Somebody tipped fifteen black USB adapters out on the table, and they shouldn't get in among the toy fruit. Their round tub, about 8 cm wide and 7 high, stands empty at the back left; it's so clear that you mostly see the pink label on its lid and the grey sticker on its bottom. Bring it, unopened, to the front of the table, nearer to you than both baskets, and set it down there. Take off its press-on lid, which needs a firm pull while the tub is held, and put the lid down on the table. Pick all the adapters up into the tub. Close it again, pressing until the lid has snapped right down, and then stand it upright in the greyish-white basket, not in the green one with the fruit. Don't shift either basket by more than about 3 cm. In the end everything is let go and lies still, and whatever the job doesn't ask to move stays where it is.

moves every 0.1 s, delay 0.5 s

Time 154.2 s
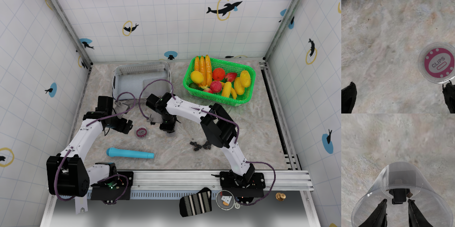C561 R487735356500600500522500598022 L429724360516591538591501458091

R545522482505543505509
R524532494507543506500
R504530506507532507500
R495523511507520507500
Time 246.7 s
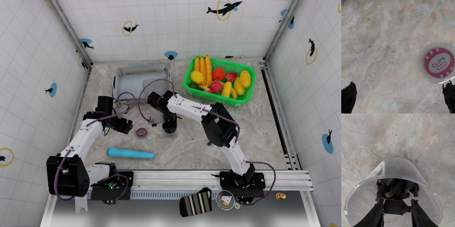C561 R489736357500600499498501600028 L429724360516591538591501458092

R498501499
hold
hold
R499498501
R499498501
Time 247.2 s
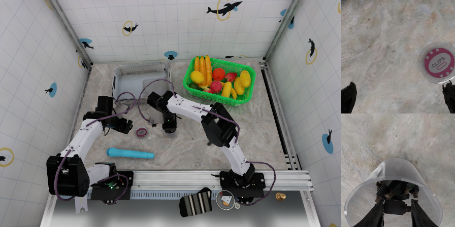C561 R489736357500600499497501600028 L429724360516591538591501458092

R499498501
R499498501
R499498501
R499498501
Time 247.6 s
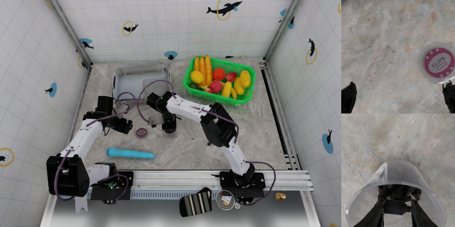C561 R489736357501600499497501600028 L429724360516591538591501458092

R499498501
R499498501
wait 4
R501500500500500499514
R501500499500500499509
R501500499500500499507
R502501498
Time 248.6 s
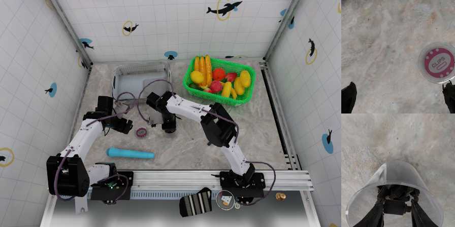C561 R488736357500600499497501600028 L429724360516591538591501458092

R502501499
R502501499
R502501499
R502481499
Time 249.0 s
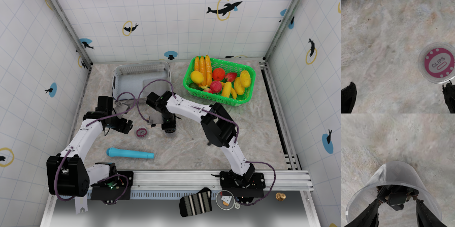C561 R488736357500600500497500600038 L429724360516591538591501458092

R502460499
R520453492500492500500
R541457483499483499500
R569476472498475497500
R581484471499471499500
R585494475501470501489
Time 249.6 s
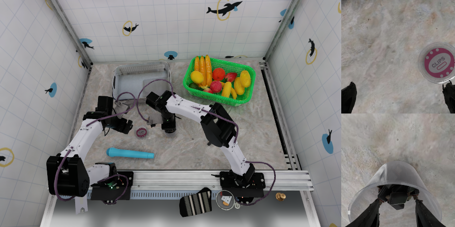C561 R487732358499600500496500600037 L429724360516591538591501458092

R577502481503468504489
R570509483504467506494
R568514484504466506500
R550525491505465506500
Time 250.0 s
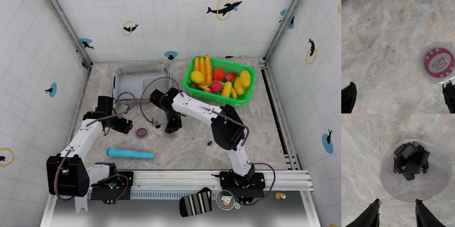C561 R503725349504600496477505597037 L429724360516591538591501458092

R532536496505464506500
R512536503505473505500
R503530508506483505500
R498515512507492505500
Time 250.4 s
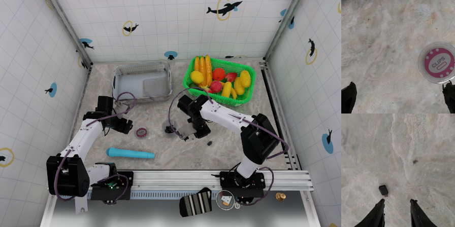C561 R527727341505600494454507589027 L429724360516591538591501458092

R499509509505496504500
R501506506503499502500
R503505503
R504505501
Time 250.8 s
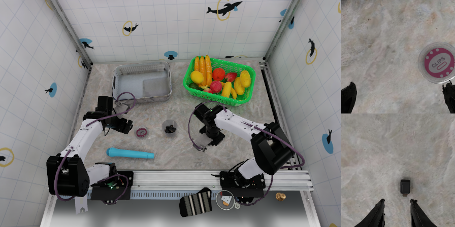C561 R539737337503600495429506570027 L429724360516591538591501458092

R505504501
R504503500
R502501501
hold
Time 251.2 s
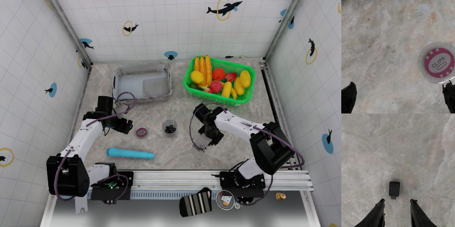C561 R538739339501600498427502568027 L429724360516591538591501458092

hold
hold
hold
hold
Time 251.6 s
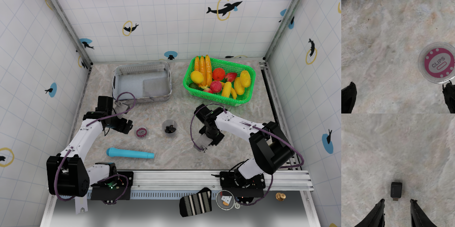C561 R539740339501600498427502568027 L429724360516591538591501458092

hold
hold
hold
hold
hold
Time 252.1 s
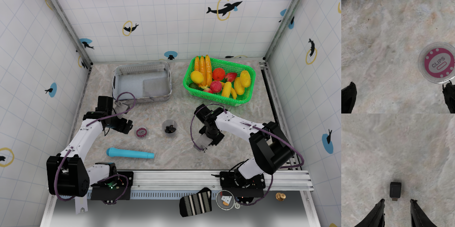C561 R539740339501600499427501568027 L429724360516591538591501458092

R502508498500504500500
R503515497500509500500
R502516498500508500500
R499511502501507501500
R497509505502505501500
R498509504501504501500
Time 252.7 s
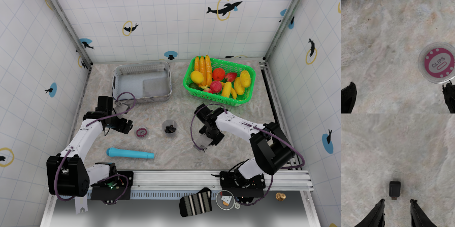C561 R539740339500600499427501568027 L429724360516591538591501458092

R498510502500503500500
R498511502499503500500
R499509502499503499500
R499508501499503499500
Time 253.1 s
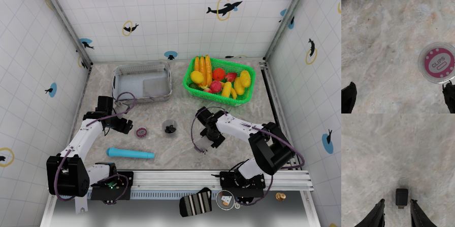C561 R540744338500600499430501571027 L429724360516591538591501458092

R500506500499503499500
R500506499498503499500
R500506499498503499500
R500506499498503499500
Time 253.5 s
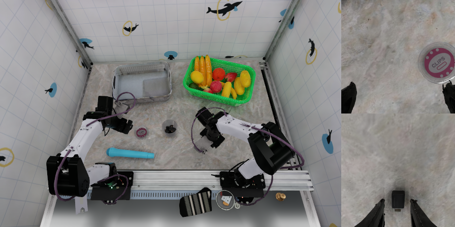C561 R539745338499600500430499572027 L429724360516591538591501458092

R500504500
R500502500
hold
hold
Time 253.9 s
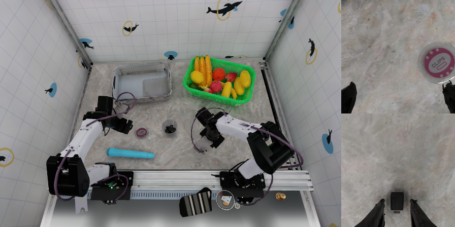C561 R539746339499600500431499572027 L429724360516591538591501458092

hold
R500500500500499500479
R499500501500499500479
R500500500500499500492
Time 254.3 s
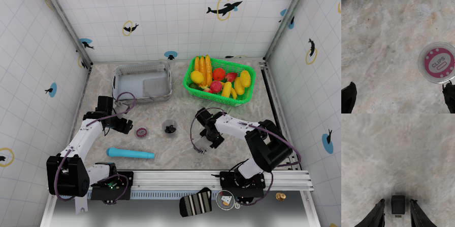C561 R539747338500600499432501574027 L429724360516591538591501458092

R499500500500499500493
R499500501500499500493
R499500501500499500493
R500480500
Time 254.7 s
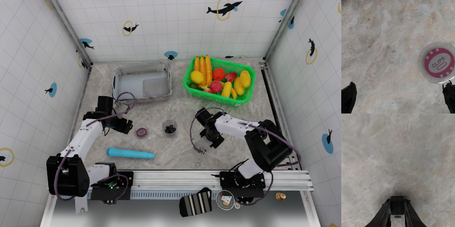C561 R539747338500600499432501574014 L429724360516591538591501458092

R499460500
R494436502500515500490
R490419501500531500490
R472434502498544499490
R456456499495550498490
R442482500492553497490
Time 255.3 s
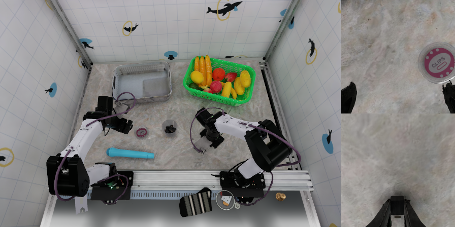C561 R539746339500600499432501574013 L429724360516591538591501458092

R437496505492556496490
R434498511494559497490
R431496513497559498490
R433498513498559499490
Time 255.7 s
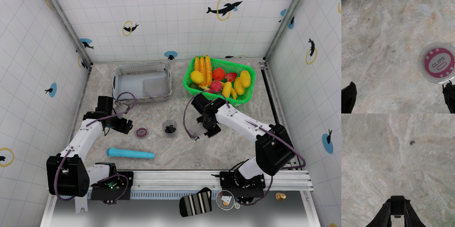C561 R527723346495600505459493591013 L429724360516591538591501458092

R437503511497559498490
R461517502496558498490
R483529495496558497490
R500530489496542497490
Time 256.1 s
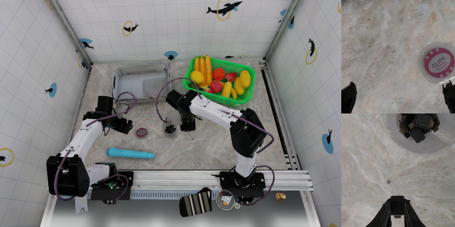C561 R506724352498600501502499600013 L429724360516591538591501458092

R498527493499526499490
R494519496500513501490
R492511497500507501490
R492506497500503501490
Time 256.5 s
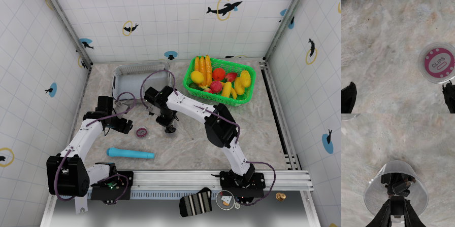C561 R486728358498600502554499584013 L429724360516591538591501458092

R493504496
R493503495
R493502495
R494502496
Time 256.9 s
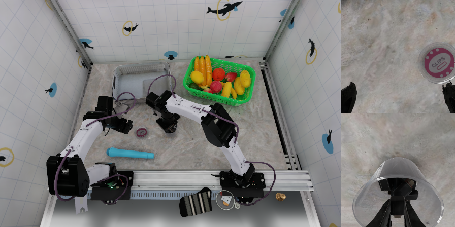C561 R488734357502600499575499566013 L429724360516591538591501458092

R496501497
R498500499
hold
hold
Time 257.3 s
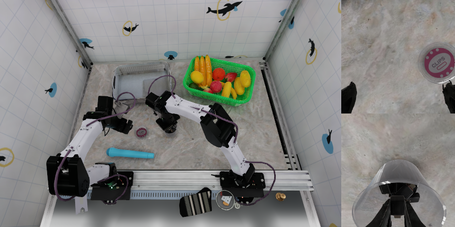C561 R487735357501600499577499564013 L429724360516591538591501458092

R500500500500500500514
R499499500500500501509
R500499500500500500506
R500500500
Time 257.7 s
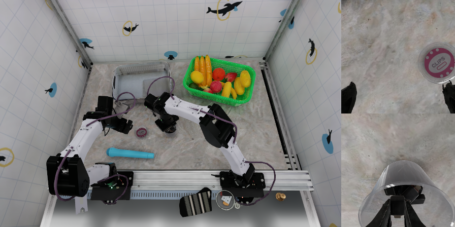C561 R486736356501600500577499564014 L429724360516591538591501458092

hold
hold
hold
R500477500
R500454500
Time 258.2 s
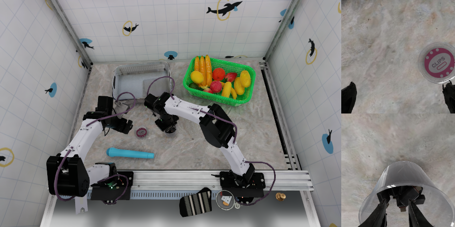C561 R486736356501600500577499564022 L429724360516591538591501458092

R525450492500507500500
R555460480498515498500
R588478467496521495500 L514502497
R596479470498525498500 L527504494
R594481476501527501506 L541508491
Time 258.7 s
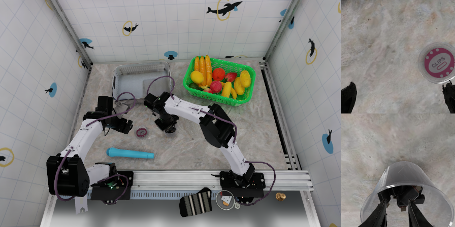C561 R485733357500600501577500564022 L429724360516591538591501458092

R587485480503527503506 L544511490
R576493482504527503500 L531518494501494500500
R568499482504526503500 L519524500502492500500
R546507489503518502500 L505526504502492501500
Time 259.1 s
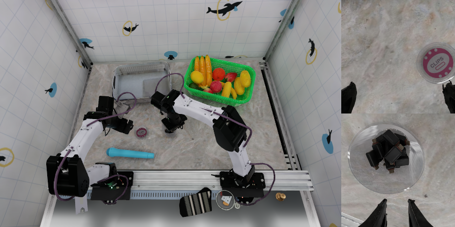C561 R500725350503600498584498555022 L432724359517591537590501457092

R528513494503510502500 L500521506502493501500
R511511500503504502500 L500510507503496500500
R505506502503502502500 L500505507504497500500
R503498503503501503500 L500504505503498501500
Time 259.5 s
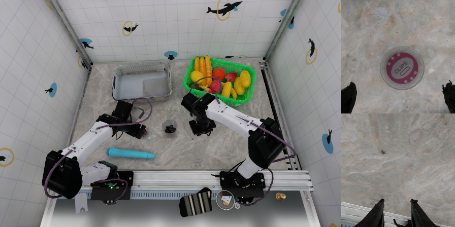C561 R529722342503600497596498529028 L446728355520592535588500452092

R504497502503501502500 L499504503
R505497501502501502500 L499504502
R505497500 L499504502
R504497500 L499504501
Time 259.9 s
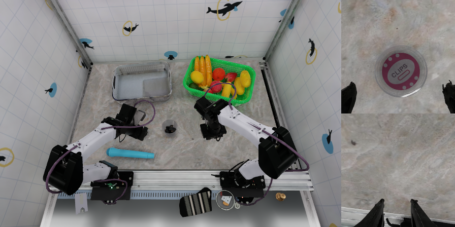C561 R538726339503600497598498519028 L447733355518592536590500456092

R502498499 L499503500
hold
hold
hold
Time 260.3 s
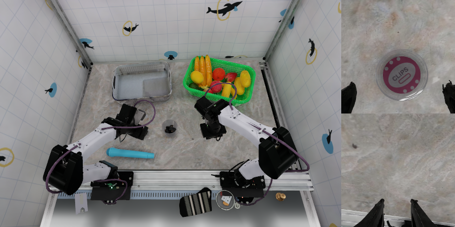C561 R538726340502600499598499518028 L447734356517591538590501457092

hold
hold
L502505501
L505511502
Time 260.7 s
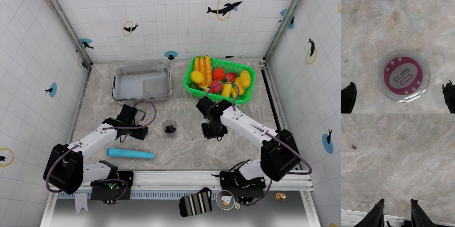C561 R538725340500600500598500517028 L447734356516591538591502458092

L506517503
L505519504
L504518505
L503516506
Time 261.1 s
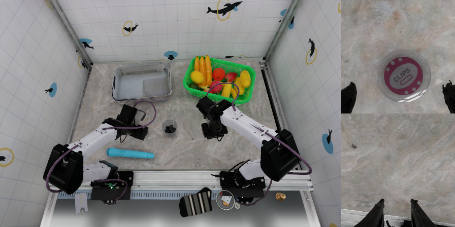C561 R538725340500600500598500518028 L447735356516591538591502458092

L503512506502499498500
L503508506502499498500
L503503505502500498500
L502500504
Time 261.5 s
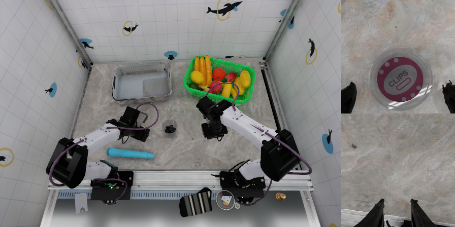C561 R538725340500600500598500518028 L448741356515592536590502457092

L501499503
hold
hold
hold
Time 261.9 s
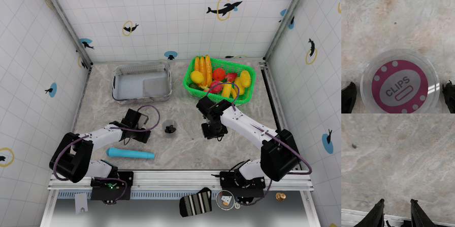C561 R538725340500600500598500518028 L448745356515592536591502458092

hold
L500500500500500500476
L501500500500500500476
L500500500500500500485
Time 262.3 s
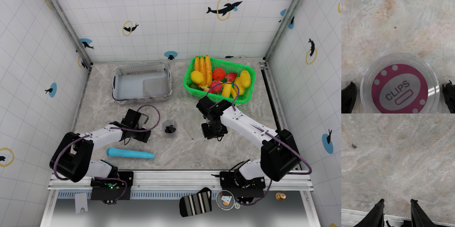C561 R538725340500600500598500518028 L449745357516591538591502458092

L500500500500500500486
L500500500500500500486
L503486499
L504472499
L511447498
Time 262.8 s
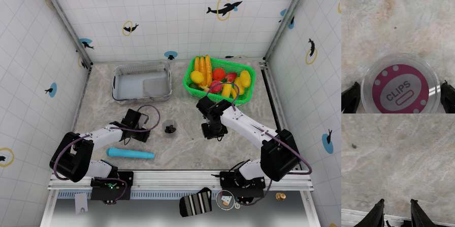C561 R538725340500600500598500518028 L449745357516591538591502458083

L519424497
L533429491501511500490
L539447482498521502490
L541477473495528505490
L544492473495531505490
L541502478495524504490
L537504483497516502490
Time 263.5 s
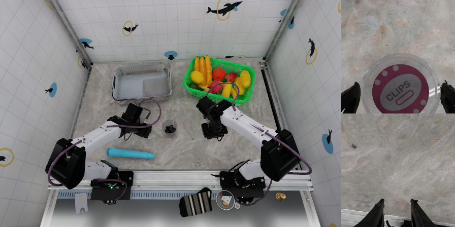C561 R538725340500600500598500518028 L457726359521588541588500453083

L528501490499508500490
L522498495500504498490
L516493501502501497490
L512490504502500497490
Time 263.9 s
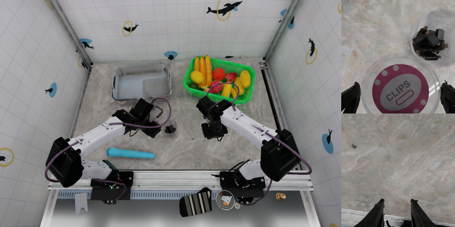C561 R538725340500600500598500518028 L469722354527590533575502434083

L510489505502499497490
L509489505502499497490
L508489504502499497490
L508489504502499497490
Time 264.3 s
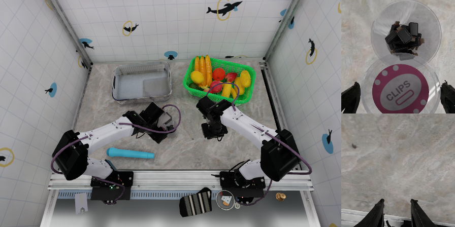C561 R538725340500600500598500518028 L476726349527592527567502425083

L507491503502500498490
L504494502
L501498501
hold
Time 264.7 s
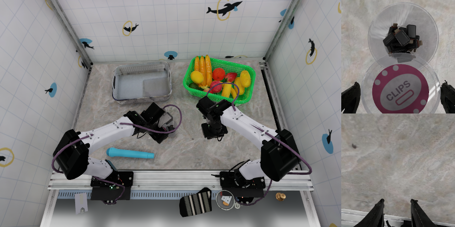C561 R538725340500600500598500518028 L477725350528592527567502425083

hold
hold
L506499506
L512498511
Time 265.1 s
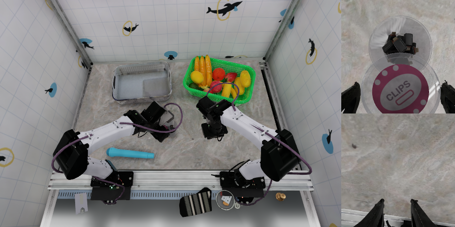C561 R538725340500600500598500518028 L479723350530591528567501425083

L518499517
L519502518
L515508514
L511511511
L507511506
L505509505
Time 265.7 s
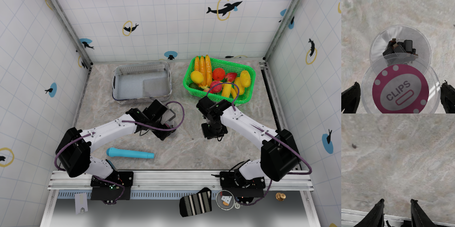C561 R538725340500600500598500518028 L482722353530591528567501425083

L504505504
L502504503
L501504501
L500504501
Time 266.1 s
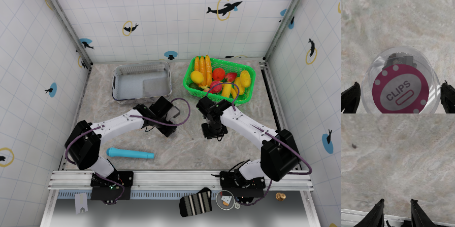C561 R538725340500600500598500518028 L486725357529592528567501425083

L499504500
L499504500
L499504500
L499504499
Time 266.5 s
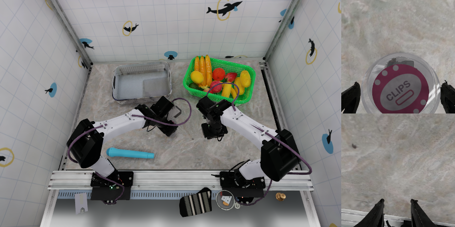C561 R538725340500600500598500518028 L488726358530591528567501425083

L498503499
L498502499
L498502499
L498502499
